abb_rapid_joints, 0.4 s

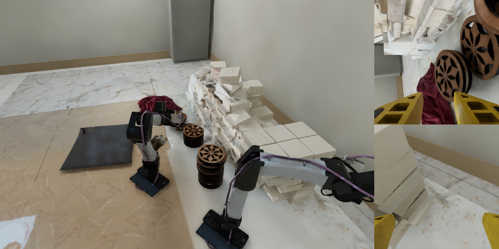R joints -65 92 94 -58 -50 -47, 271 -516 299, 84 0 -54, -2 -100 -3, 94. L joints 31 71 35 7 19 87, 346 372 165, 88 15 -45, -40 -29 -87, 31. Camera -453 -394 919, 62 51 -60, 63 -77 -1
T_ROB_R: MoveAbsJ [-64.8,92.4,93.9,-58.1,-49.7,-47.0], vmax, fine, tool0;
T_ROB_R: g_MoveTo 94.4;
T_ROB_L: MoveAbsJ [30.5,70.8,35.2,7.1,18.7,87.3], vmax, fine, tool0;
T_ROB_L: g_MoveTo 31.4;

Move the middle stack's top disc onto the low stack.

T_ROB_L: MoveAbsJ [32.6,72.5,28.4,18.2,23.7,29.0], vmax, fine, tool0;
T_ROB_L: g_MoveTo 32.0;
